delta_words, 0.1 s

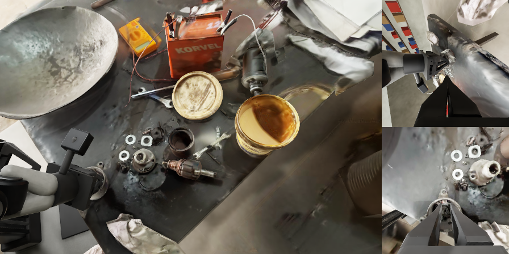R -256 531 131, 15 91 38, 95 -2 -32, 19. L -361 471 141, 83 53 -17, -45 82 36, 0. Camera 558, -7 90 43, 100 8 0

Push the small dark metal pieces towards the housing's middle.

R down 6 away 2 tipleft 1 open 1 L tipaway 0
